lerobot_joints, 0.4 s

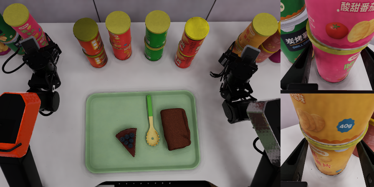R joints 10 124 -46 -64 -34 8, 498 -335 68, 88 -43 -20, -44 -90 -1, 66. L joints -3 128 -56 -62 29 -7, 538 368 68, 88 42 -20, 43 -90 0, 66. Camera 159 18 845, 24 0 -97, -1 -100 0
{"right_j1.pos": 10.2, "right_j2.pos": 123.9, "right_j3.pos": -45.8, "right_j4.pos": -63.5, "right_j5.pos": -33.6, "right_j6.pos": 8.0, "right_grip.pos": 72, "left_j1.pos": -2.7, "left_j2.pos": 127.9, "left_j3.pos": -56.1, "left_j4.pos": -61.6, "left_j5.pos": 29.0, "left_j6.pos": -7.3, "left_grip.pos": 72}

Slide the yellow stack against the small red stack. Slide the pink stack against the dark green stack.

{"right_j1.pos": 9.7, "right_j2.pos": 124.1, "right_j3.pos": -45.7, "right_j4.pos": -63.6, "right_j5.pos": -34.1, "right_j6.pos": 7.6, "right_grip.pos": 65, "left_j1.pos": -2.4, "left_j2.pos": 128.1, "left_j3.pos": -56.2, "left_j4.pos": -61.5, "left_j5.pos": 29.6, "left_j6.pos": -7.6, "left_grip.pos": 65}
